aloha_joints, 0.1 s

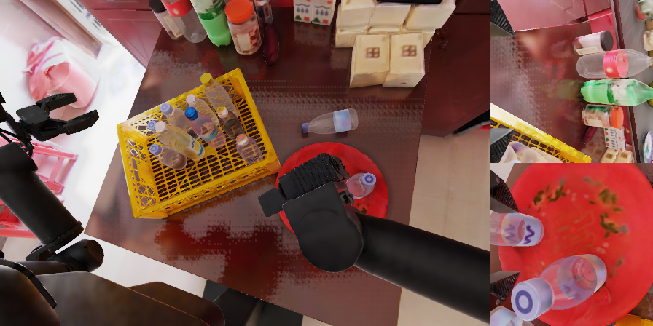R joints -60 -60 102 -135 58 48 91, 322 -249 114, 22 -30 -93, 80 60 0, 73. L joints 3 7 48 -129 -31 46 -90, 375 452 235, 76 -28 -58, -35 -94 -1, 103. Camera 195 -181 731, 19 27 -94, 25 -94 -22
[0.061, 0.123, 0.836, -2.243, -0.546, 0.809, -1.568, 1.00, -1.046, -1.050, 1.772, -2.361, 1.021, 0.841, 1.587, 0.71]

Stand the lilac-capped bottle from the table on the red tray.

[0.061, 0.123, 0.836, -2.243, -0.546, 0.809, -1.568, 1.00, -1.079, -0.907, 1.641, -2.174, 0.774, 0.814, 1.524, 0.71]
